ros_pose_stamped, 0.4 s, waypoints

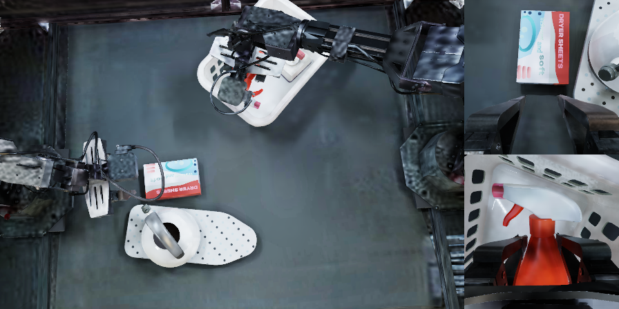R 222 -35 67, 1 0 -100, 41 91 0, 35. L 0 232 58, 6 -46 -88, -99 -10 -1, 39. Camera -170 14 927, 24 0 -97, -6 -100 -1
right_pose: {position: {x: 0.2221, y: -0.0350, z: 0.0673}, orientation: {x: 0.208, y: 0.978, z: 0.001, w: 0.005}}
right_gripper: {position: 0.0352}
left_pose: {position: {x: -0.0003, y: 0.2319, z: 0.0581}, orientation: {x: 0.721, y: -0.650, z: 0.181, w: 0.158}}
left_gripper: {position: 0.0386}

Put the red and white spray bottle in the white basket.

right_pose: {position: {x: 0.2169, y: -0.0373, z: 0.0499}, orientation: {x: 0.202, y: 0.979, z: -0.005, w: 0.001}}
right_gripper: {position: 0.0000}
left_pose: {position: {x: -0.0001, y: 0.2316, z: 0.0583}, orientation: {x: 0.721, y: -0.649, z: 0.182, w: 0.158}}
left_gripper: {position: 0.0383}
